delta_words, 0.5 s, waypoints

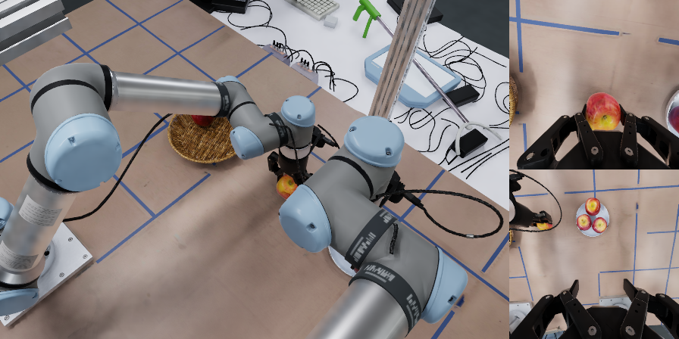R 151 762 340, -2 100 -5, 68 -2 -74, 88. L 97 1036 653, 0 100 -1, 80 -1 -59, 64. Camera 1087, 0 83 56, 100 0 0

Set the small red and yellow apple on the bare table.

L right 1 down 9 near 2 tipaway 0 close 40
